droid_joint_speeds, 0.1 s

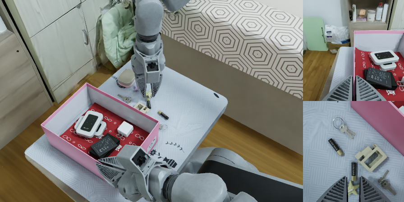R joints 29 -5 -139 -56 34 8 58, 574 -56 51, 0 0 -100, 70 72 0, 23. L joints 100 11 -1 -145 -23 54 21, 497 249 101, 85 6 -52, 7 -100 0, 4. Camera 191 442 787, 37 -50 -78, -80 -60 0

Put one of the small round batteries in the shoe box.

[-0.14, 0.04, -0.04, 0.09, -0.03, 0.02, -0.08, 0.79, 0.00, 0.00, 0.00, 0.00, 0.00, 0.00, 0.00, 1.00]
